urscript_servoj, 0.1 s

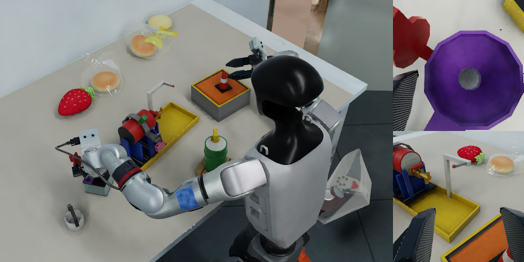R joints -33 -36 -27 -3 14 43 74, 355 -183 180, 63 76 -16, 77 -64 -2, 50. L joints -50 57 -9 25 -11 59 -55, 384 287 87, 55 -28 -79, -44 -90 1, 81. Camera -424 649 1089, 52 -47 -72, -67 -74 0
servoj([-0.5774, -0.6355, -0.4669, -0.0559, 0.2411, 0.7460, 1.2988]) # right
rq_move(101) # right
servoj([-0.8710, 0.9884, -0.1655, 0.4292, -0.1998, 1.0329, -0.9658]) # left
rq_move(4) # left

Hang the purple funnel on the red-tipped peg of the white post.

servoj([-0.8723, 0.9856, -0.1676, 0.4271, -0.2002, 1.0366, -0.9669]) # left
rq_move(7) # left
